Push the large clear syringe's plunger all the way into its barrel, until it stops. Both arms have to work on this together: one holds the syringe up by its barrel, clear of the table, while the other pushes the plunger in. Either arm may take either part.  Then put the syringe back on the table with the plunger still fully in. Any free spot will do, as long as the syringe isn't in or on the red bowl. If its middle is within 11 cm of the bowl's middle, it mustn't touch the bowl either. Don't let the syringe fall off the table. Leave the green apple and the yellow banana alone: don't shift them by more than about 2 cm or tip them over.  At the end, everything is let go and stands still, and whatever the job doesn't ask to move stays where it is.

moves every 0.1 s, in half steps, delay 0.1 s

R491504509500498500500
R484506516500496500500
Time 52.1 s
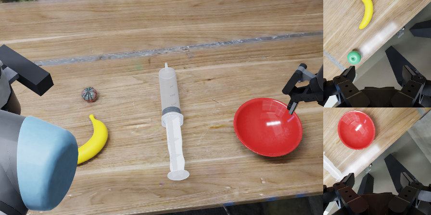C556 R568653342499600499582500443085 L443651326500600498582499442085

R458516541500488500500
R435524562500482500500
R405538592500474500500
R380548613500468500500
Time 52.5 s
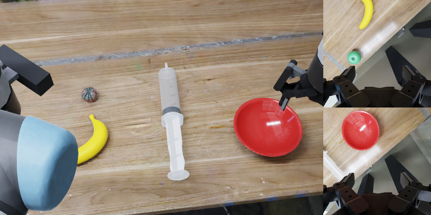C556 R564654346499600499584500446085 L443651326500600498582499442085

R364560629500462500500
R353568638500460500500
R348576643500458500500
R346584643500458500500
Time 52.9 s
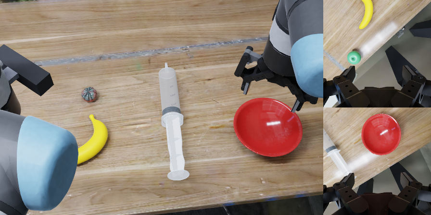C556 R549660361499600499591500459085 L443651326500600498582499442085

R346592643500458500500
R349600639500458500500
R353612636500456500500
R358622631500456500500
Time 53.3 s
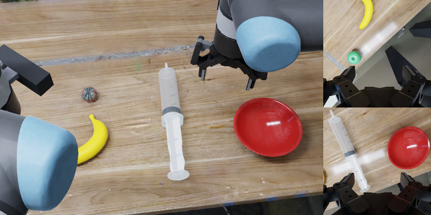C556 R531670379500600499597500475085 L443651326500600498582499442085

R369640620500456500500
R378654611502456500500
R402658588502460500500
R424658569500464500500
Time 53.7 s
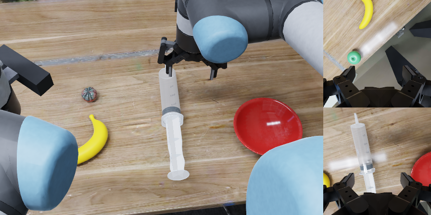C556 R515686394500600500600500493085 L443651326500600498582499442085

R450632544500472498500
R469608524500478498500
R482572512500486498500
R491546505500490500500
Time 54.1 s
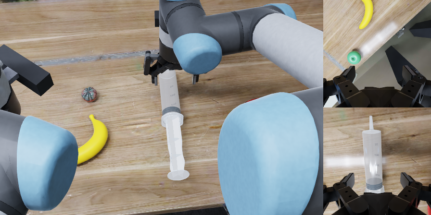C556 R508702401500600500600500506085 L443651326500600498582499442085

R496528499
R498516498
R499512496
R499508496
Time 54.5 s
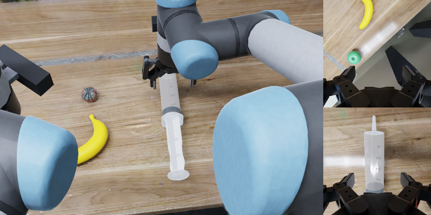C556 R507705401500600501600500509085 L443651326500600498582499442085

R499508496
R499504496
R499502496
hold
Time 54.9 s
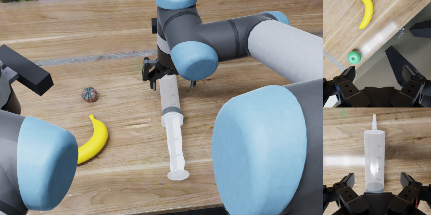C556 R507706401500600500600500509085 L443651326500600498582499442085

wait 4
R497504492
R494510481
R493534477
R493556475
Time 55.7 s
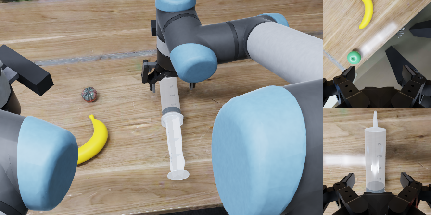C556 R507707400500600500600500509085 L443651326500600498582499442085

R494566481
R498574488
R499566494
R500556498
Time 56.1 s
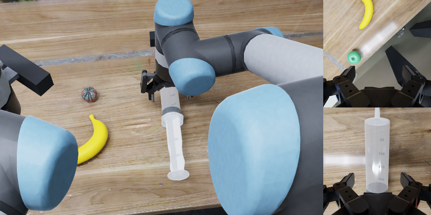C556 R506714397500600500600500509085 L443651326500600498582499442085

R500542498500500500460
R500528500500500500460
R500518500500500500460
R500512500
